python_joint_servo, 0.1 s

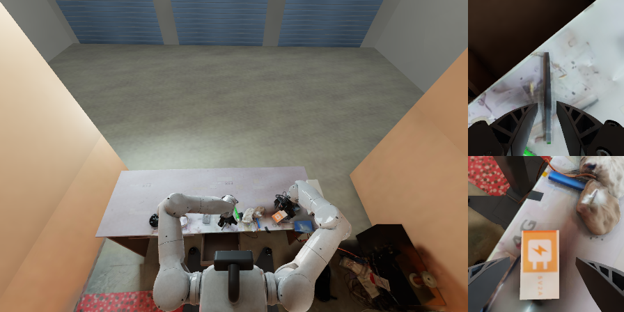R joints 21 -47 -66 -74 35 -31 54, 418 -313 74, -17 26 -95, 84 54 0, 79. L joints -9 -76 41 -92 32 -38 -36, 379 36 20, 1 0 -100, 58 82 1, 33. Camera -43 8 1246, 62 -1 -78, 0 -100 1
right.servo_j([0.369, -0.818, -1.151, -1.288, 0.612, -0.543, 0.939])
right.gripper.move(0.079)
left.servo_j([-0.152, -1.332, 0.721, -1.598, 0.565, -0.667, -0.626])
left.gripper.move(0.033)

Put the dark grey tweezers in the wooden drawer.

right.gripper.move(0.080)
left.servo_j([-0.126, -1.337, 0.727, -1.578, 0.578, -0.662, -0.611])
left.gripper.move(0.000)
